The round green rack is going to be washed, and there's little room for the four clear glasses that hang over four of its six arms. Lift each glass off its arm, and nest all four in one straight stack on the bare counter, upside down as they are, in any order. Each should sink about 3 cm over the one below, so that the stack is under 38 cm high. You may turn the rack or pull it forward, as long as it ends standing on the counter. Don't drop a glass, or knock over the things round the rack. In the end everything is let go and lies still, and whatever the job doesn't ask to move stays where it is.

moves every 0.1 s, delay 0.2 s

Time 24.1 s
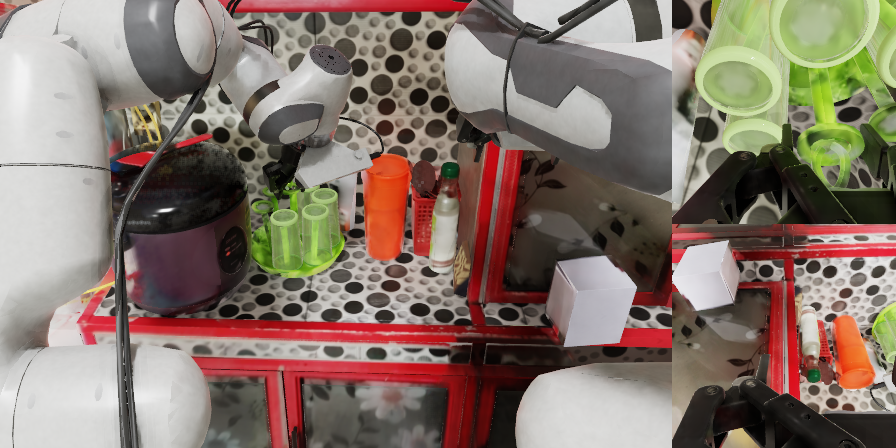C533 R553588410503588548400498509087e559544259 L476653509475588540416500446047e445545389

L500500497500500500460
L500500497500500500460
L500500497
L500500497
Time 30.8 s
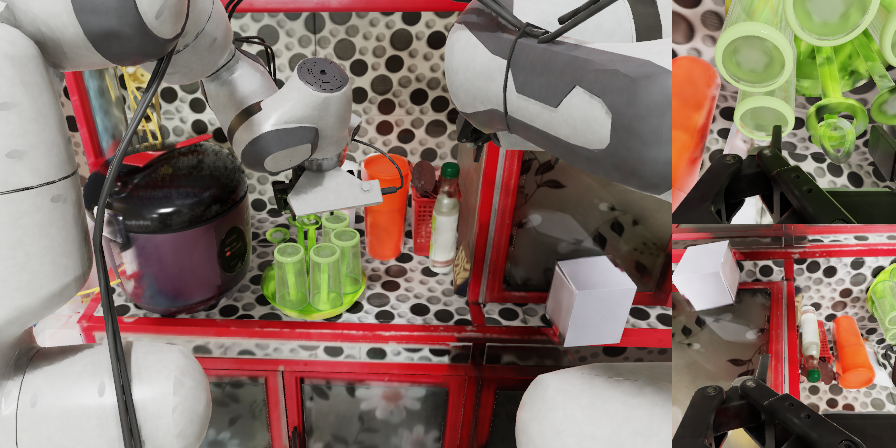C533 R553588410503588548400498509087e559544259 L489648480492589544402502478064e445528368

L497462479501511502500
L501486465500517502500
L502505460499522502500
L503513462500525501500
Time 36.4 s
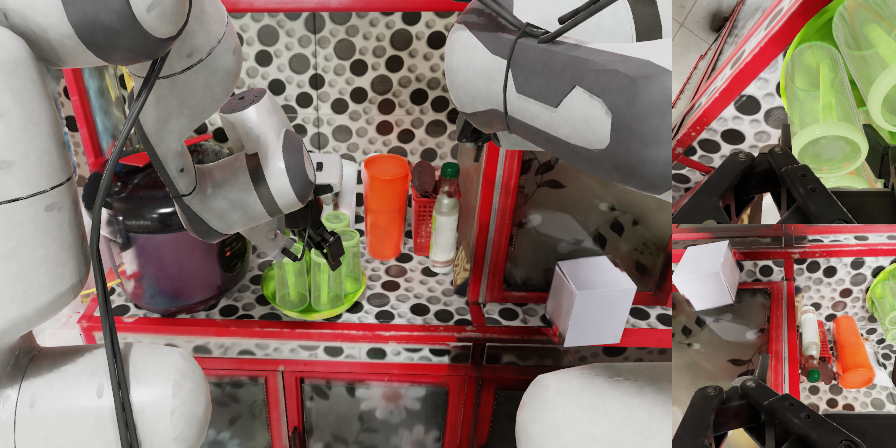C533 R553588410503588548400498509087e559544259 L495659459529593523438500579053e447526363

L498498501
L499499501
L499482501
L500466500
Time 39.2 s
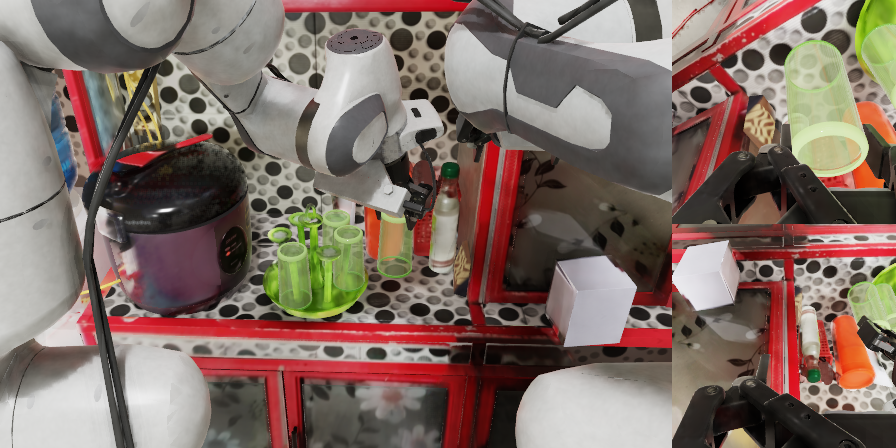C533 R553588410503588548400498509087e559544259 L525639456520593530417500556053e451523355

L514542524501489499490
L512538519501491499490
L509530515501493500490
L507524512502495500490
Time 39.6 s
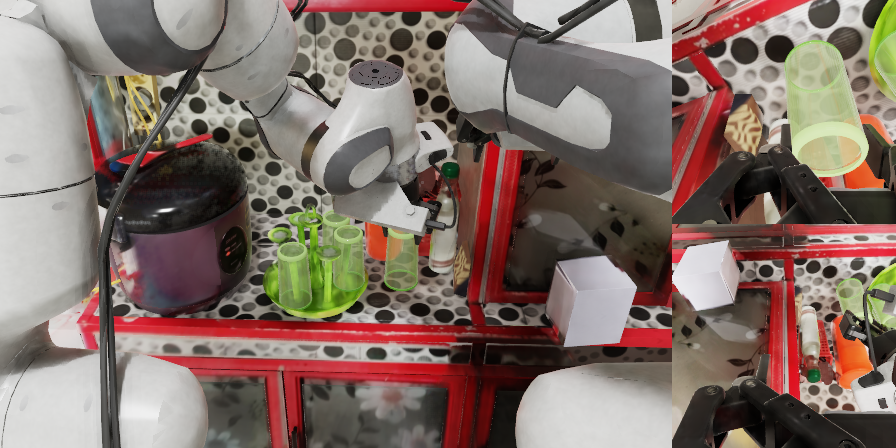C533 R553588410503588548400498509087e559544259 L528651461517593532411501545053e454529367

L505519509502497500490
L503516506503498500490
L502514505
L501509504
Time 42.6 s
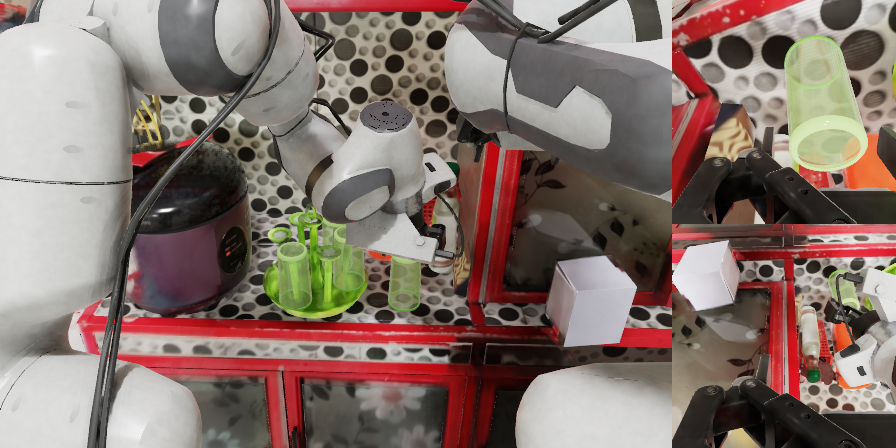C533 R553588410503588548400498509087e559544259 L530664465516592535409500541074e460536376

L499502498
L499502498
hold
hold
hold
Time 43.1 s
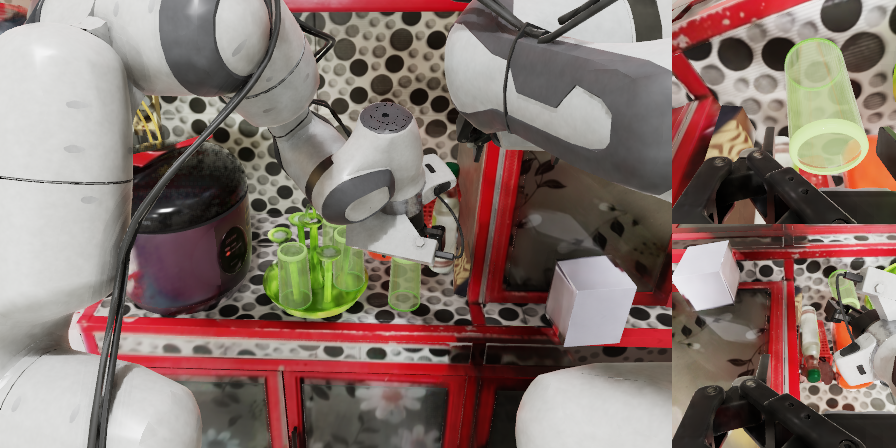C533 R553588410503588548400498509087e559544259 L530664465516593534409501541074e460536376

L499483499
L500467499
L498451500
L494440500
L480452503500493501491
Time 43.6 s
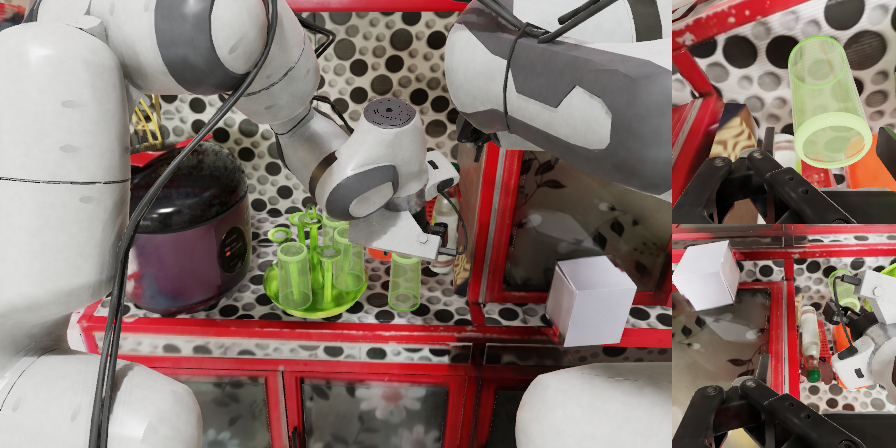C533 R553588410503588548400498509087e559544259 L532661465516593534409501540074e459535375

L468467506499485501491
L459481506498480501493
L454488506498476500500
L453487503498476499500
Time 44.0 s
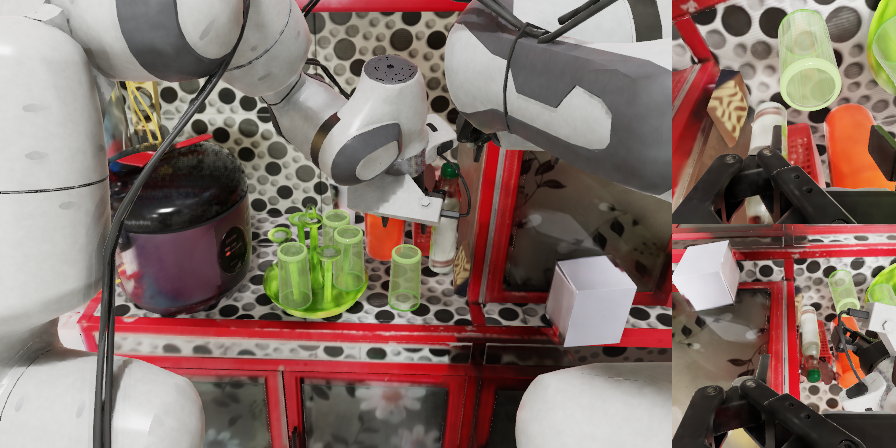C533 R553588410503588548400498509087e559544259 L529648467513593535407500536064e456531369

L457485500498478499500
L462483496499481499500
L473486493499487499500
L477487491499489499500
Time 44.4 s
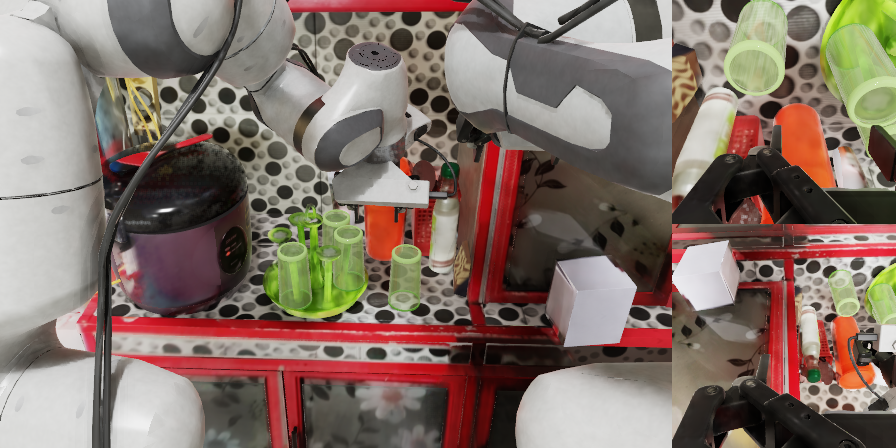C533 R553588410503588548400498509087e559544259 L516645472504593535401500512064e455529366

L479489491499490499500
L479490492499490499500
L481491493499491499500
L482492493499492499500
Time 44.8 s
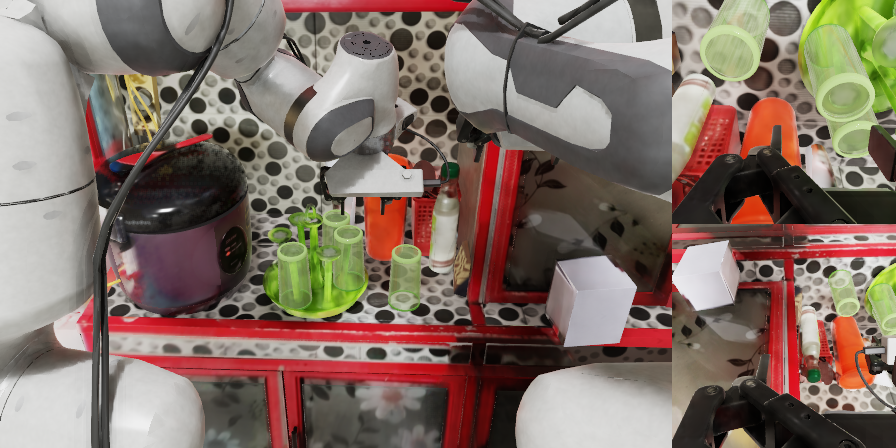C533 R553588410503588548400498509087e559544259 L510642472500594535400500502064e453527364

L484492492499493499500
L485492492499493499500
L485492492499493499500
L486493493499494499500
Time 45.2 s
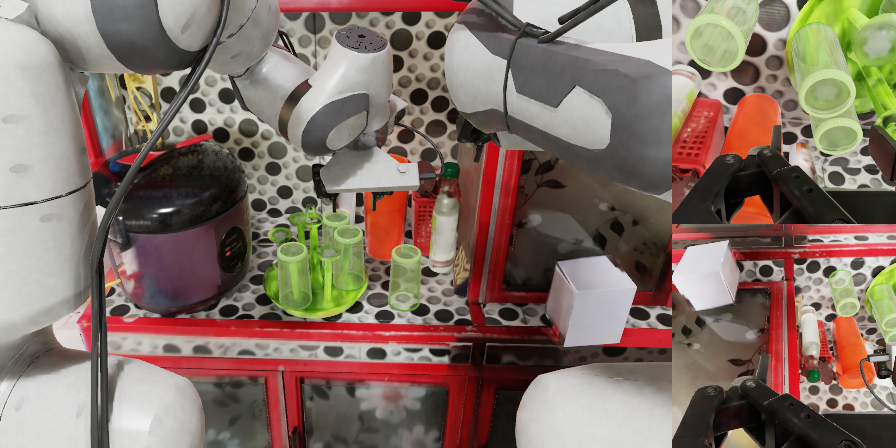C533 R553588410503588548400498509087e559544259 L507641472498594535400500496064e453526362

L489494493500496499500
L491495493500497499500
L493496492
L493497492
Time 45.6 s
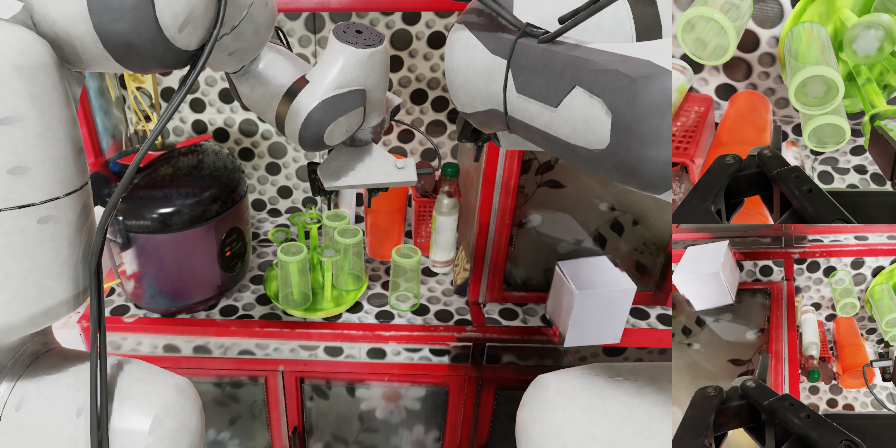C533 R553588410503588548400498509087e559544259 L505640473497594534400499492064e452526362

L493497493
L493496493
L495496494
L497496495
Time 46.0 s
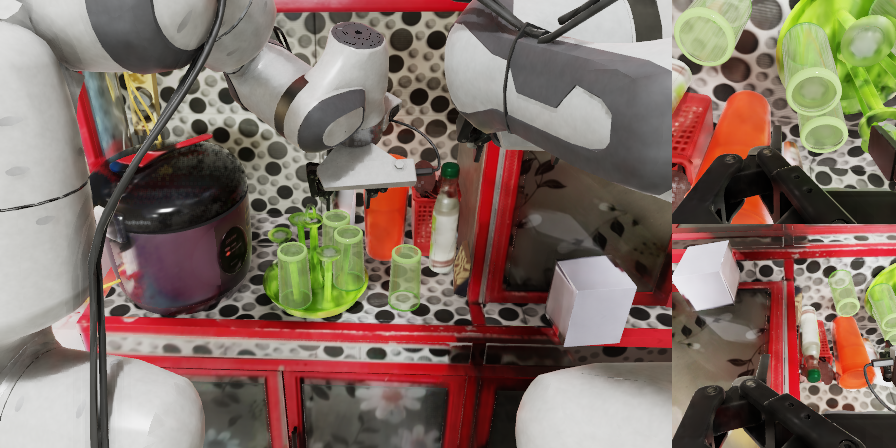C533 R553588410503588548400498509087e559544259 L504640472496594534400500491064e452526361

L499498497
hold
L501501501
L502502502
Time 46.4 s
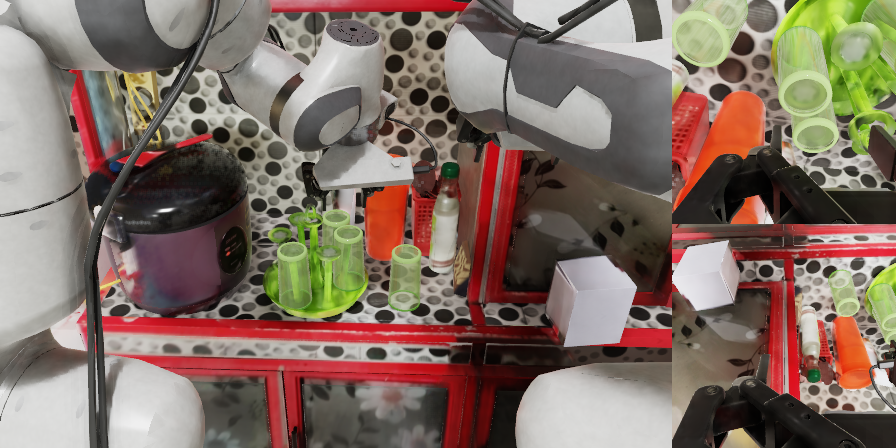C533 R553588410503588548400498509087e559544259 L503639471496594534401500490064e452525359

L502502502
L502501502
L502501502
L502501502
L502501502
L502501502
L504508505499497499500
L505515507497493499500
L507522510496489499500
L508525513495486499500
L507520513496488500500
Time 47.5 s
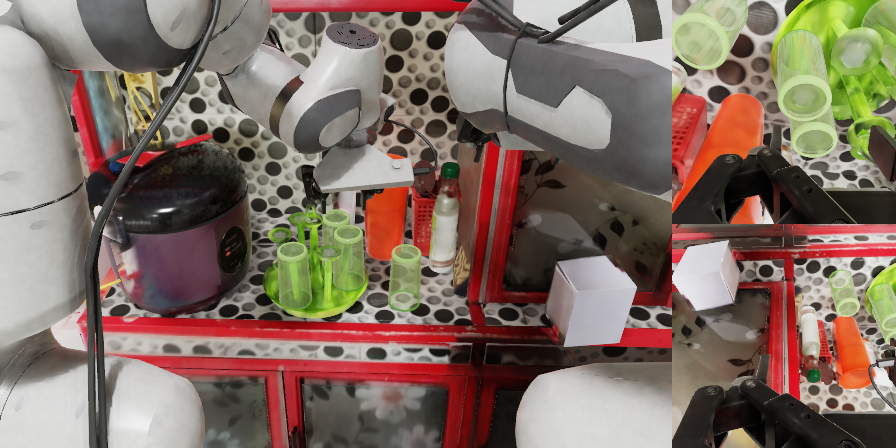C533 R553588410503588548400498509087e559544259 L502640470496594533401500488064e452525359

L505514511497491501500
L503520509498494502500
L500529506498496502500
L499532505499497503500
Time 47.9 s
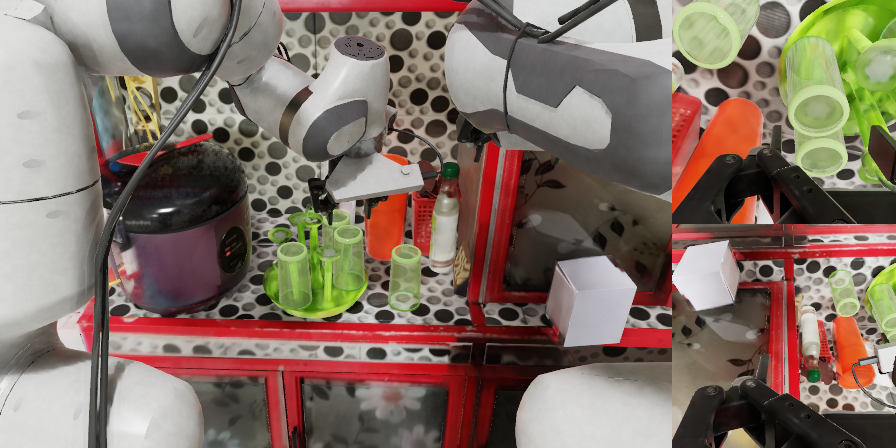C533 R553588410503588548400498509087e559544259 L505647472496595530403503478064e454528366

L499532507500498502500
L501524509
L501515510
L501507510
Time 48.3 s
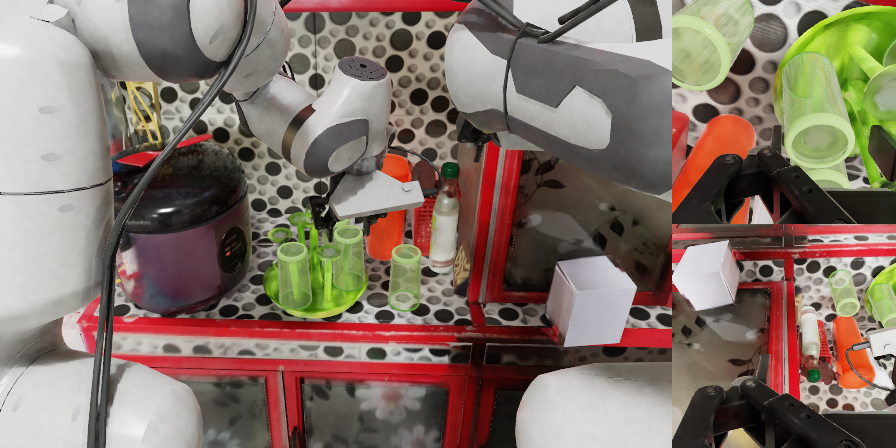C533 R553588410503588548400498509087e559544259 L504656471494596527403501476064e456531370

L501501509502499502500
L501499509502499502500
L501499508
L501500506
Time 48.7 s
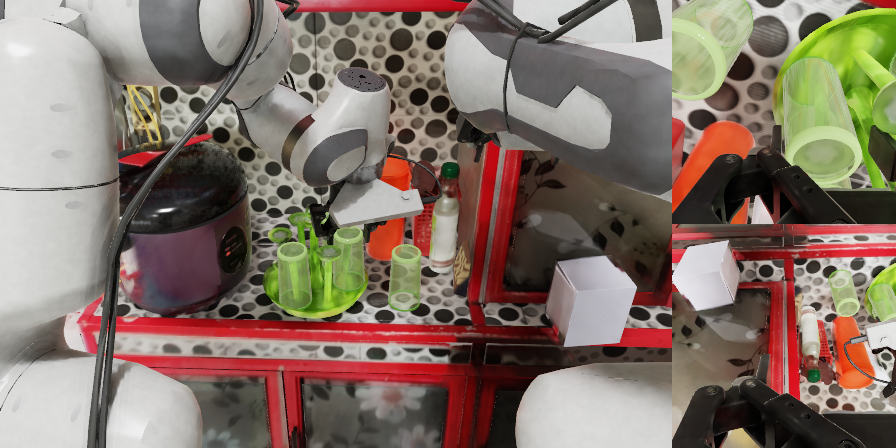C533 R553588410503588548400498509087e559544259 L505659472494596527403501475064e456533372

L500501504
L499501501
L498501500
L498500499499500501460
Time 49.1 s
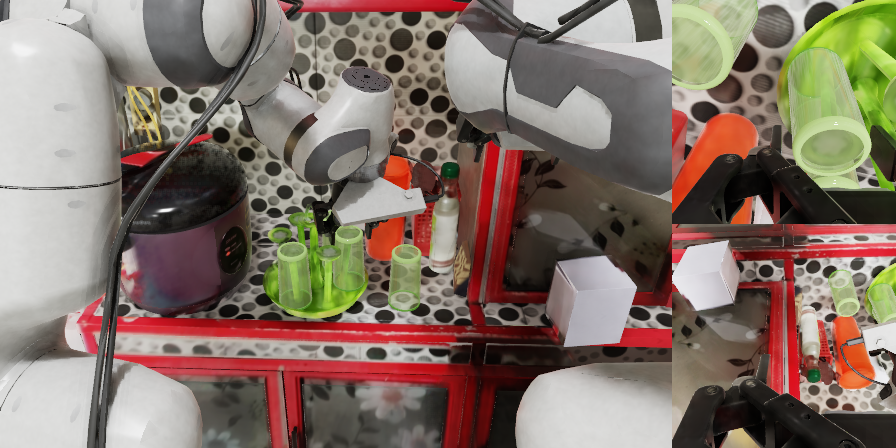C533 R553588410503588548400498509087e559544259 L505659474494596529403501475064e457533373

L498499498499500501460
L499499498500500501460
L500499498500500500460
L500499499500500500460
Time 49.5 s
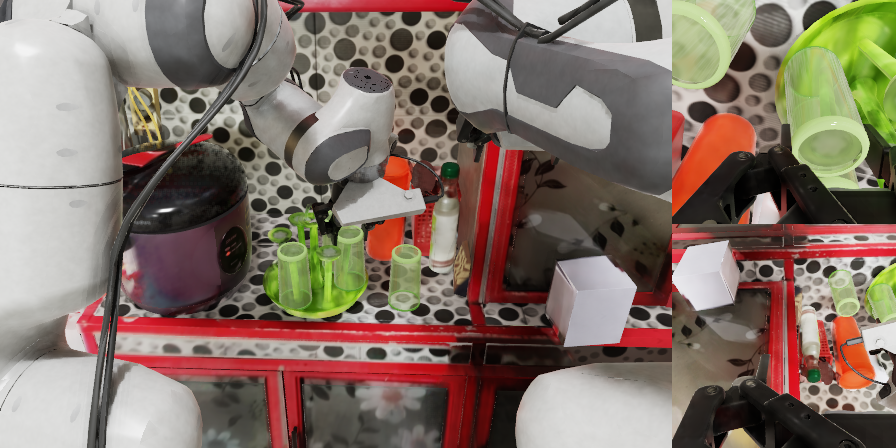C533 R553588410503588548400498509087e559544259 L505659474493596528403500475053e457533373

L500499499500500500460
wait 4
L500482499
L500466499
L500450499
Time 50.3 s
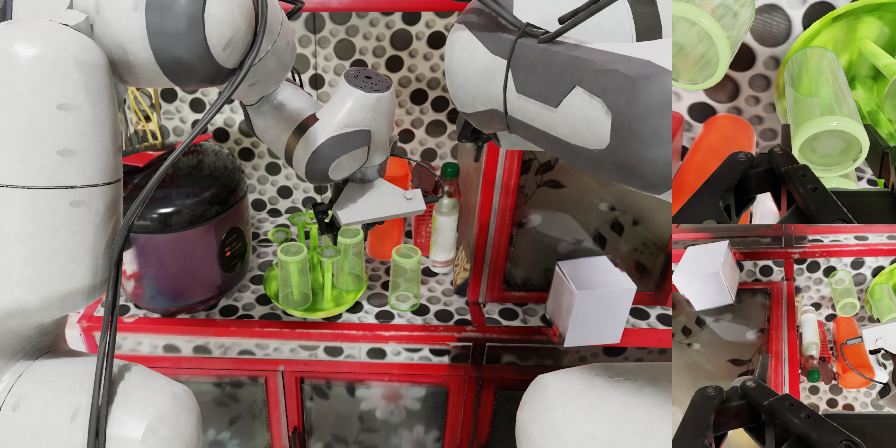C533 R553588410503588548400498509087e559544259 L505659474493596528403500475053e457533373

L501439498
L500435497
L500436496
L499439496
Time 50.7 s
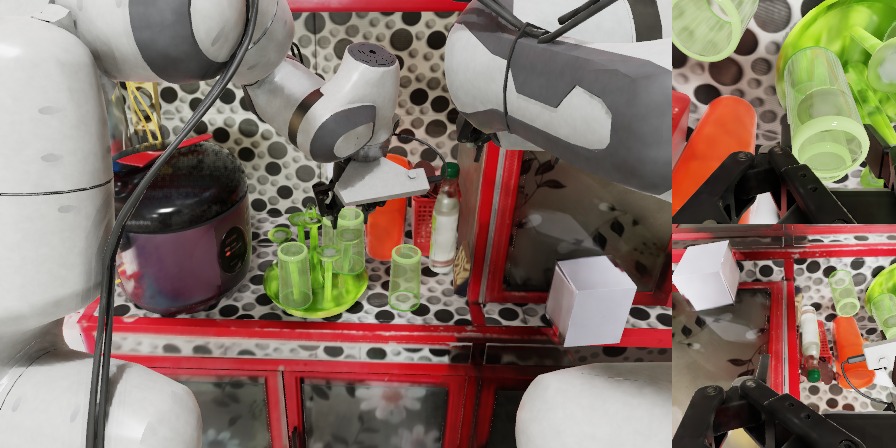C533 R553588410503588548400498509087e559544259 L505650475491595529404499473053e456531369

L499442496499502498490
L501444496499503498490
L503445496498504498490
L516460493498512498490
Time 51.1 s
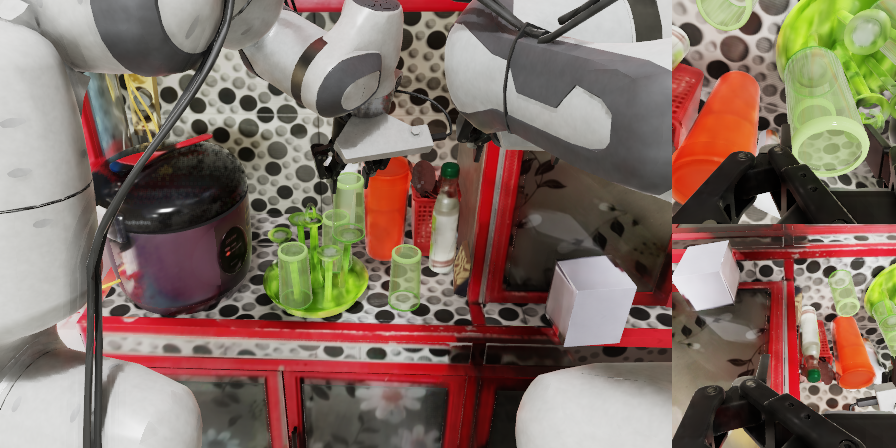C533 R553588410503588548400498509087e559544259 L505630474491595529404499473053e454526360

L528474490498519498490
L535490488498524498490
L538500487498526499490
L535506490499527498490
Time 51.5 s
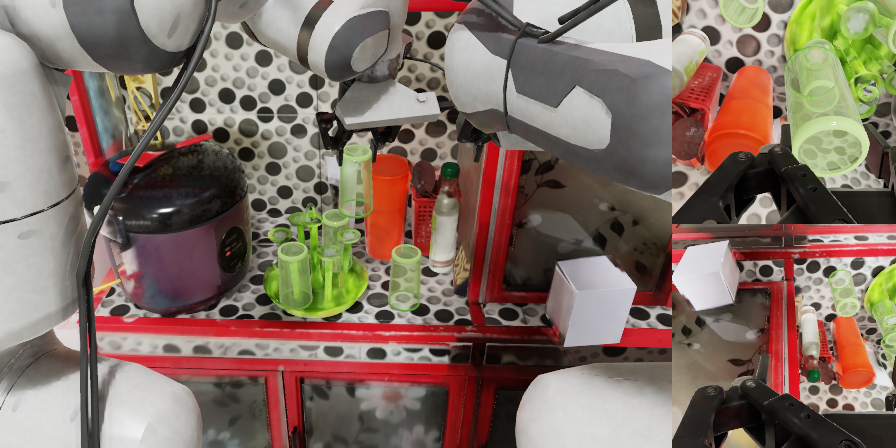C533 R553588410503588548400498509087e559544259 L509618472494595530402499482053e453523355

L533509492499527498490
L530512495500527497490
L528515496500527496490
L527517497501528496490
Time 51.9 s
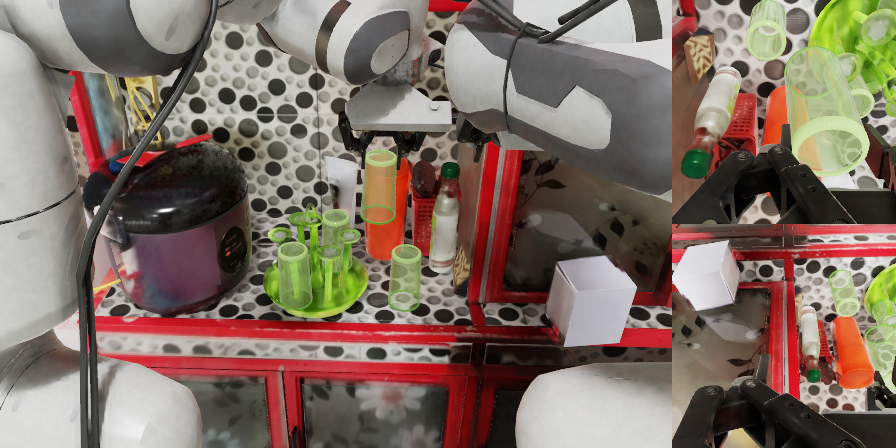C533 R553588410503588548400498509087e559544259 L519619468499596528400497507053e454524355

L525518497501527496490
L518513499501520496490
L513513501501515496490
L509513502501511496490
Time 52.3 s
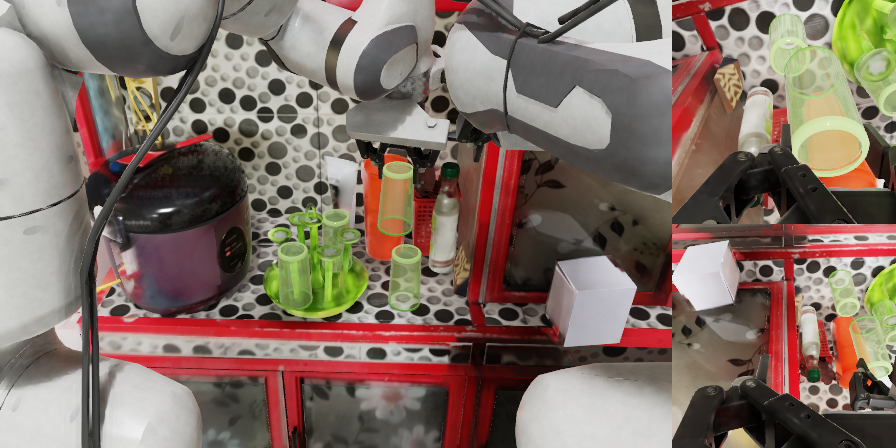C533 R553588410503588548400498509087e559544259 L525623465506596527405498530053e455524356

L507513503501509496490
L507513503501508496490
L506512503501507496490
L506510503501507496490
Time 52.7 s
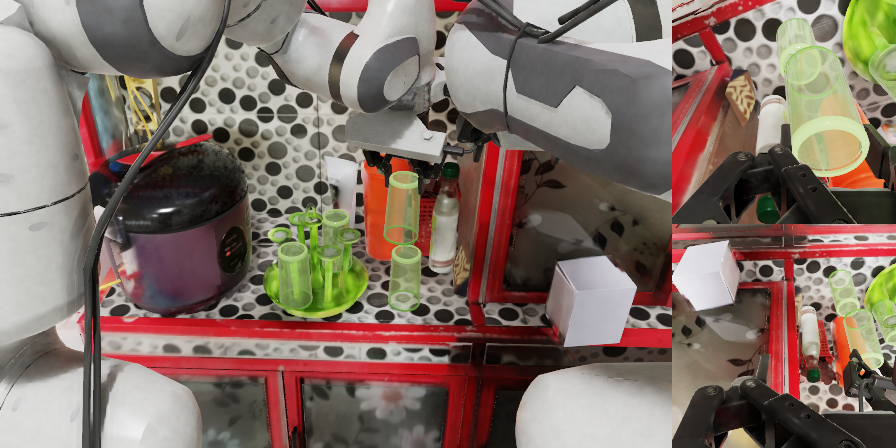C533 R553588410503588548400498509087e559544259 L528627464509596525409498541053e455525358

L506509503501506496490
L506509503502506496490
L505507503502505495490
L504505503502504496490
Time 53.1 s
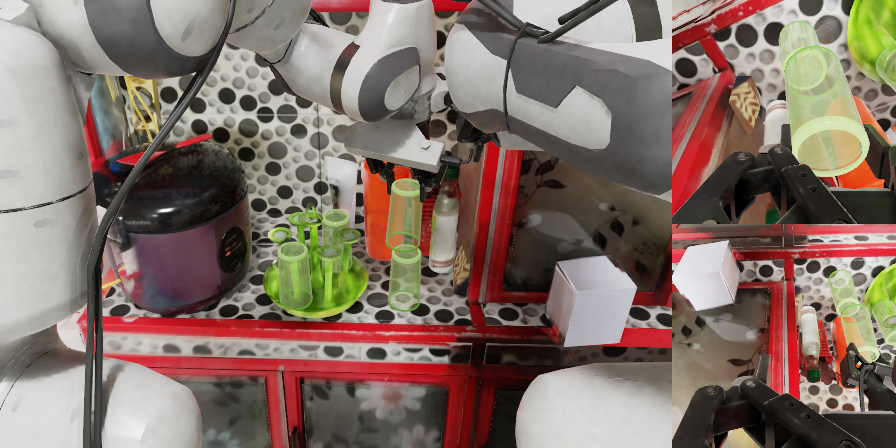C533 R553588410503588548400498509087e559544259 L529631464510596524411497545053e456526360

L502502503501503496490
L502500504501502496490
L502499504501502496490
L502499504501502496490
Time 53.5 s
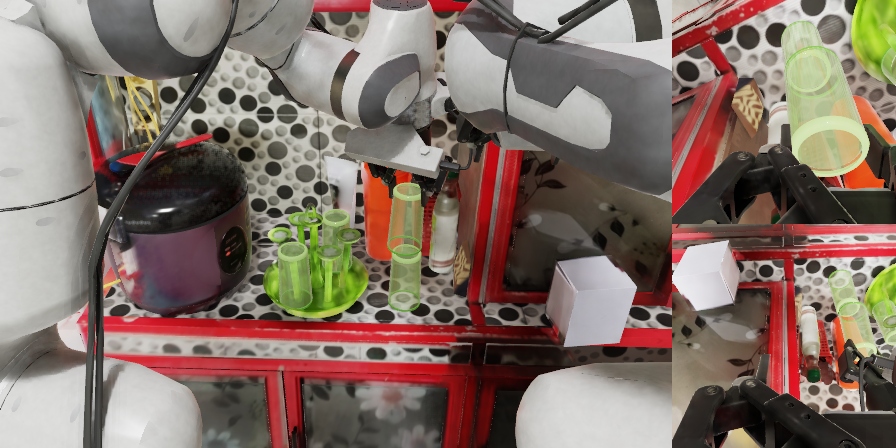C533 R553588410503588548400498509087e559544259 L530632464510596524412498547053e456526360

L501500503501502497490
hold
hold
hold
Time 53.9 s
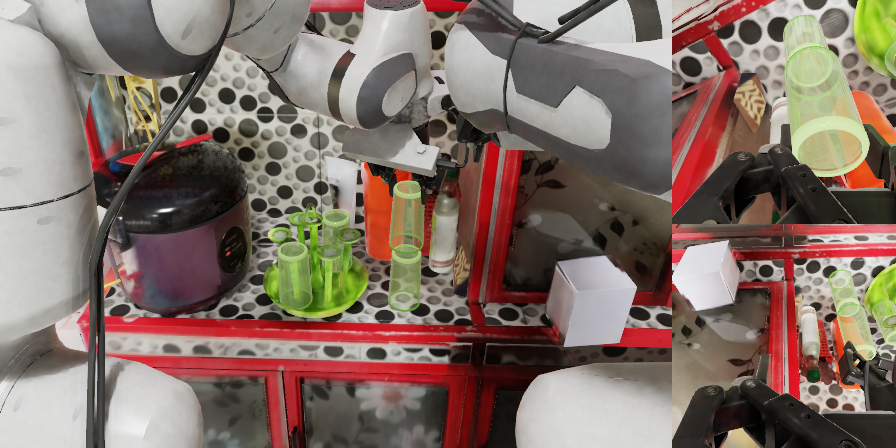C533 R553588410503588548400498509087e559544259 L530632465513596525412500548053e456526361

hold
hold
hold
hold
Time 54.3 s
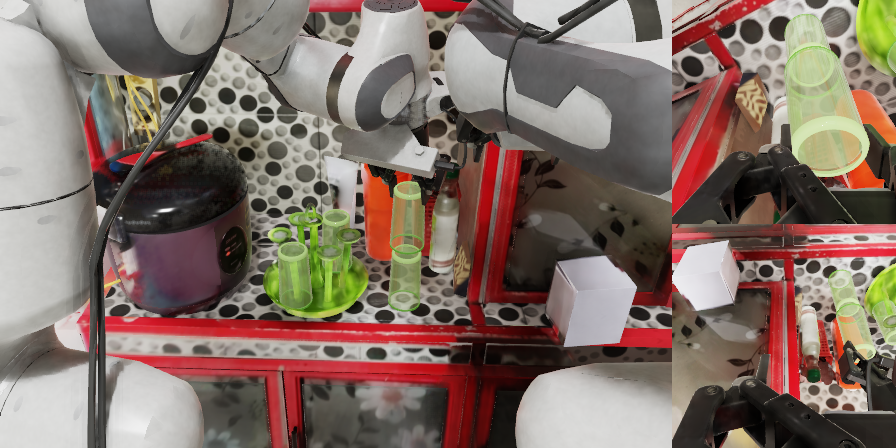C533 R553588410503588548400498509087e559544259 L530632465514596525413500549053e456526361

hold
L500504500
L500508500
L500509500
L500509500
L500508500
L500505501
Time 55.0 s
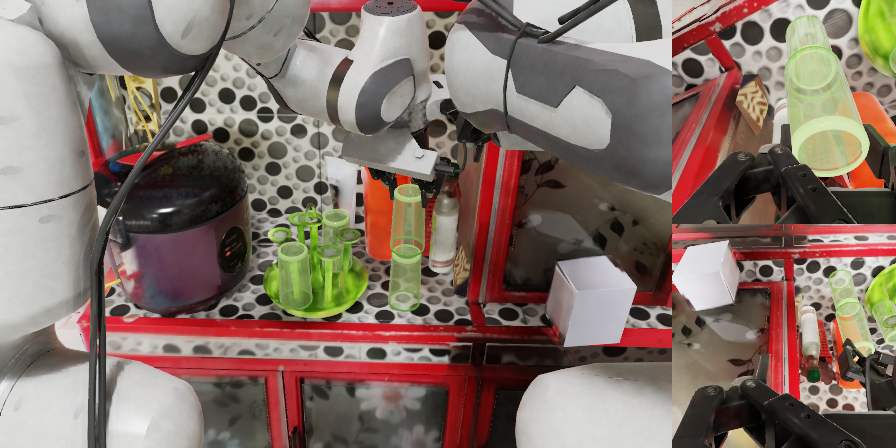C533 R553588410503588548400498509087e559544259 L530634464515596525413501549053e456526361

L499503501
L499501501
hold
hold
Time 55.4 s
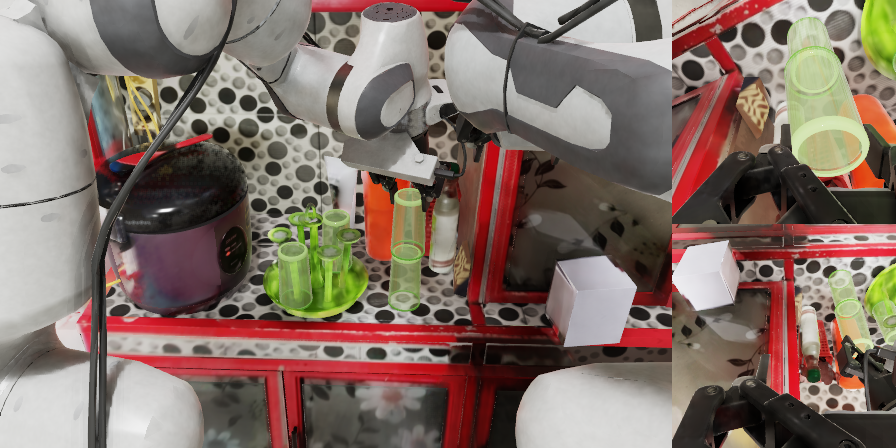C533 R553588410503588548400498509087e559544259 L531635464515596525413501549053e456527362

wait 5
L499503501
L500506501
L501508500
L501509500
L502507500
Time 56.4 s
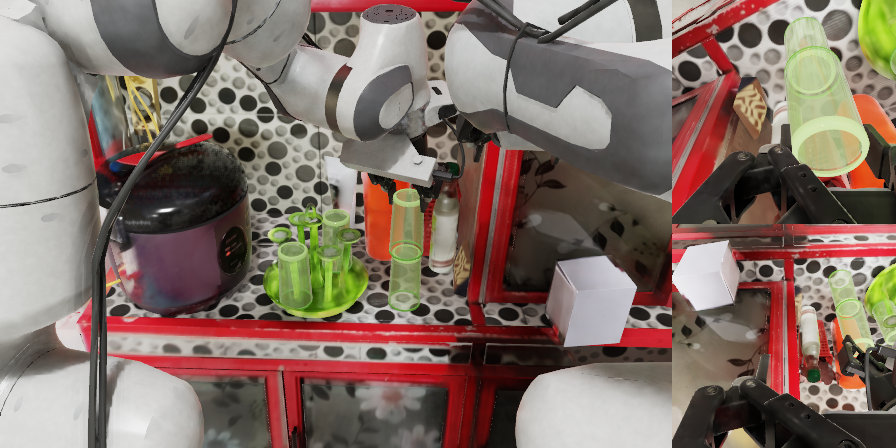C533 R553588410503588548400498509087e559544259 L530636465514596525413500549053e456527362

L501504500
L501502500
hold
hold
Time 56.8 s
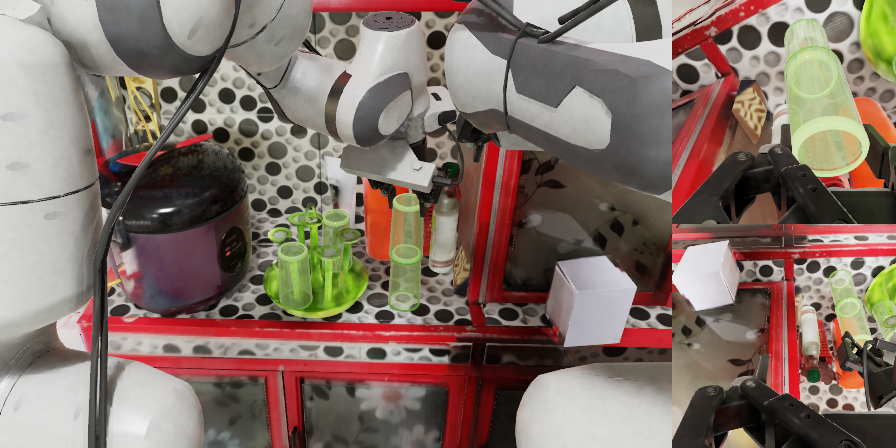C533 R553588410503588548400498509087e559544259 L530638465514596525413500549053e456527363

hold
L502503500
L501507500
L501510501
L500513501
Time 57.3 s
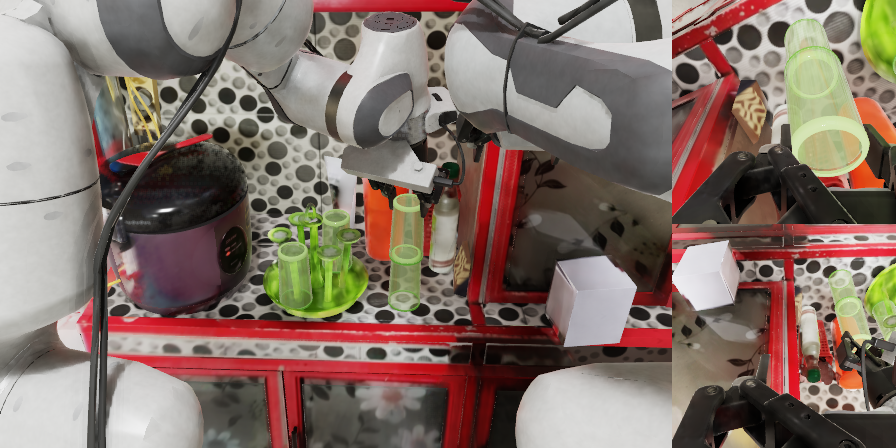C533 R553588410503588548400498509087e559544259 L530638465514596525413500549053e456528363

L500513501
L500511501
L501508500
L501504500
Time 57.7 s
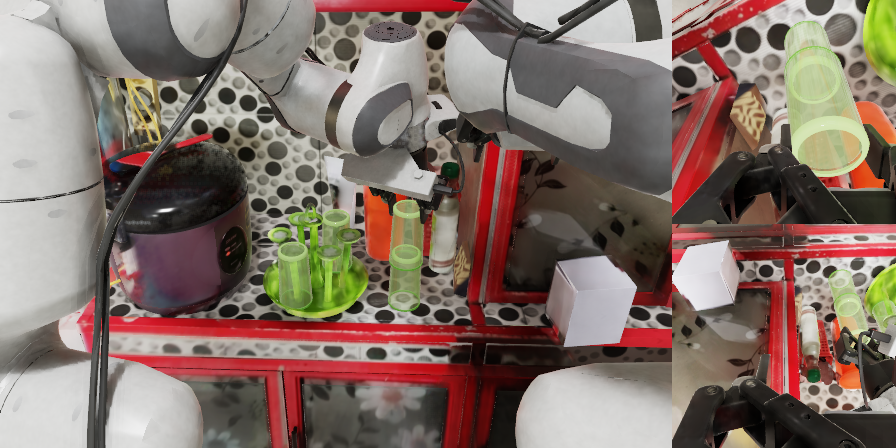C533 R553588410503588548400498509087e559544259 L530641465514596525413500549053e457528365

hold
hold
L500500500500500500521
L500500500500500500521
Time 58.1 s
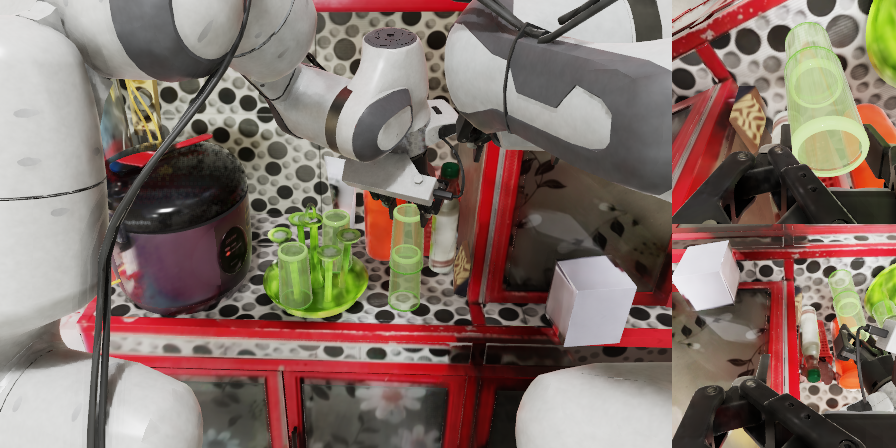C533 R553588410503588548400498509087e559544259 L530643465514596525413500549053e457529366

L500500500500500500521
L499501500500500500514
L499501500500500500505
hold
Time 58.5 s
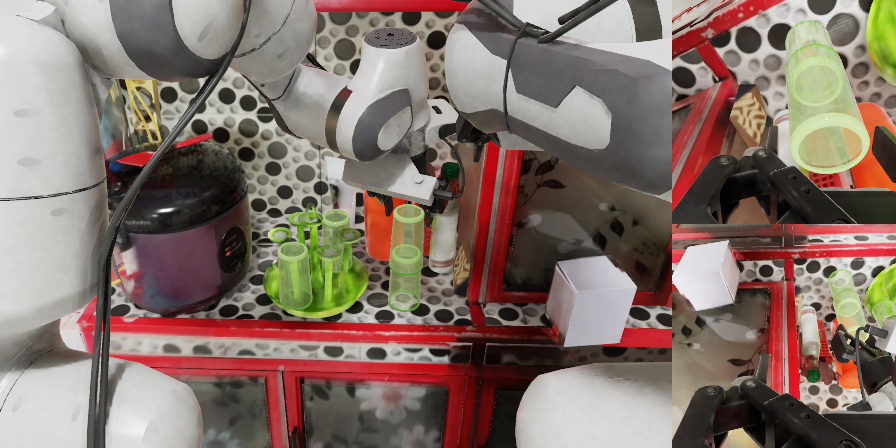C533 R553588410503588548400498509087e559544259 L531643465514596525413500549071e457529366

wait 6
L500486499
L500470499
L500455499
L499445498
L488457505496500501490
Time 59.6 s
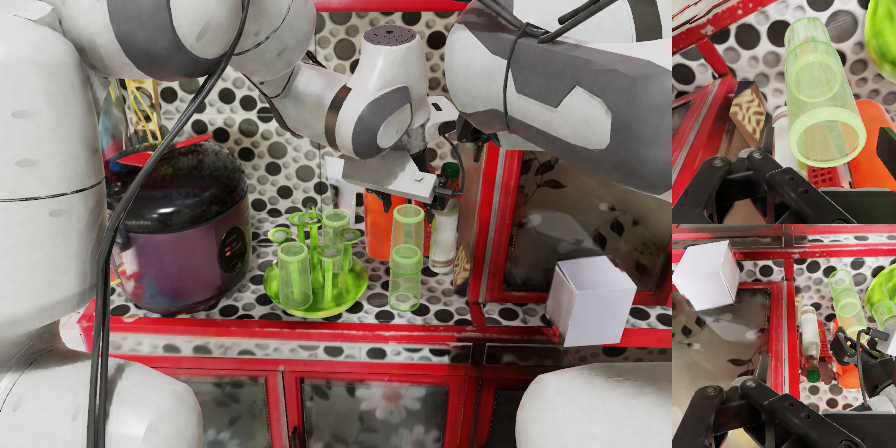C533 R553588410503588548400498509087e559544259 L531640466515595527413500549074e457528364

L477474513494501502490
L473489518493502502493
L468502523493502501500
L468508526492502501500
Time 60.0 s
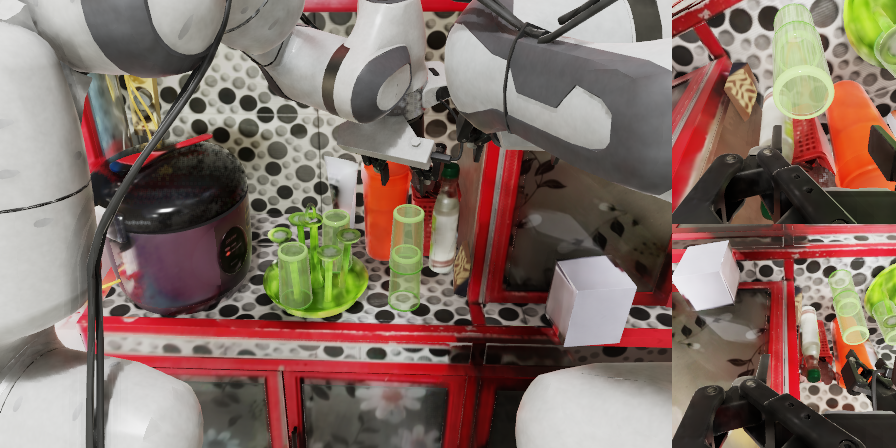C533 R553588410503588548400498509087e559544259 L527628468513595528412498547064e455526360

L472511525493502500500
L473514525493502500500
L474515524493502499500
L476515521493503499500
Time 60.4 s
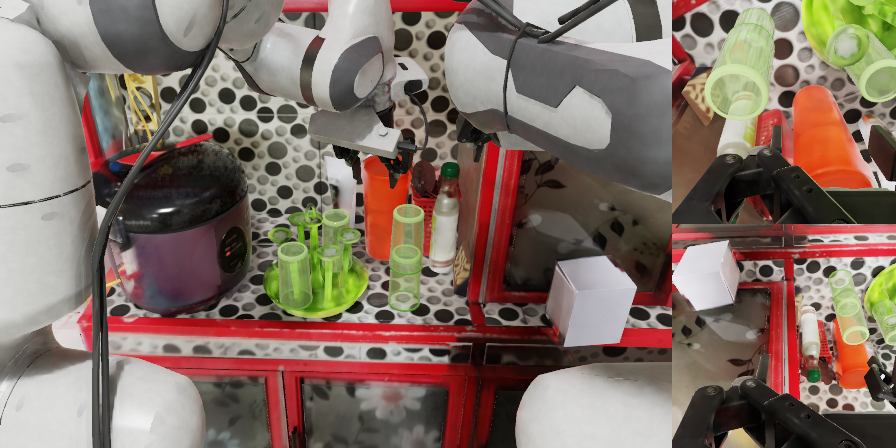C533 R553588410503588548400498509087e559544259 L517630475510596525412497547064e453527363

L484511516494503499500
L488509513495503499500
L491508510495503498500
L492507509495502498500
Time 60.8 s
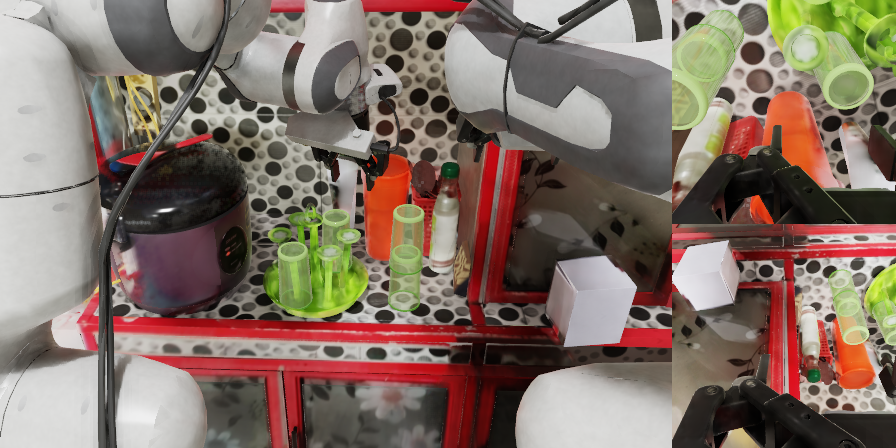C533 R553588410503588548400498509087e559544259 L507635482509597523412497547064e452529368

L492506509495502498500
L494505508496502498500
L495504507496502498500
L497504506496502498500
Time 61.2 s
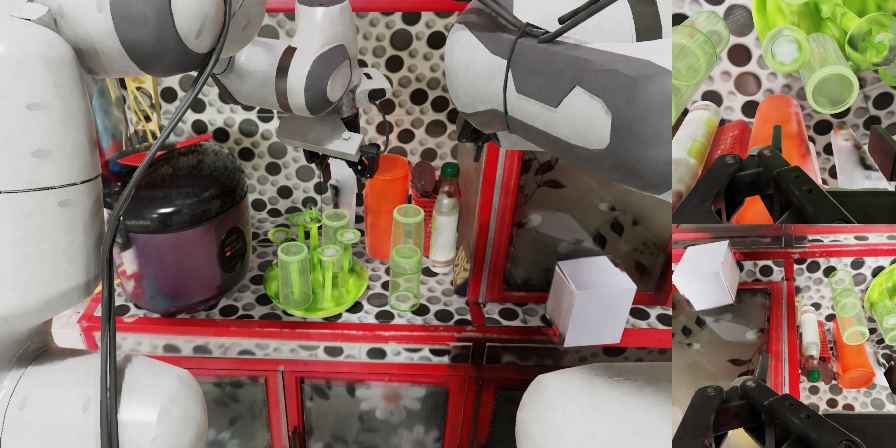C533 R553588410503588548400498509087e559544259 L503637485509597522412497547064e451530370

L497503506496503498500
L497503506496503498500
L498503506496502498500
L500502504496502498500
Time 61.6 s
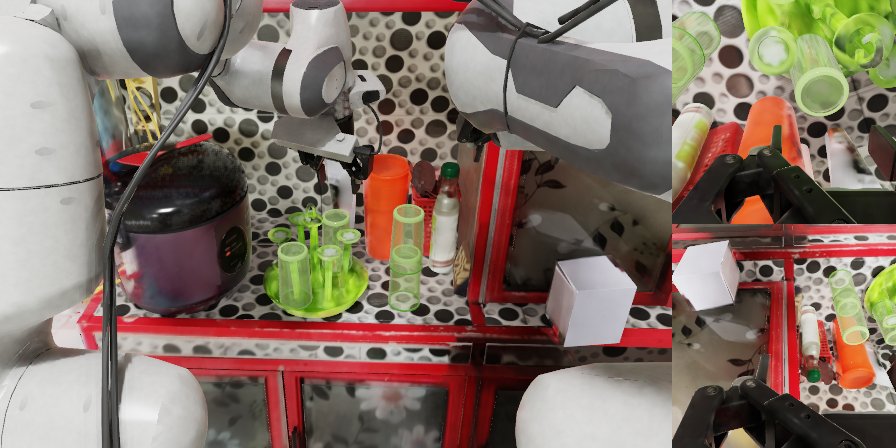C533 R553588410503588548400498509087e559544259 L501639486508597522412497547064e451531372

L502501503496502498500
L503500502496502498500
L503499501496502498500
L503499501496502498500
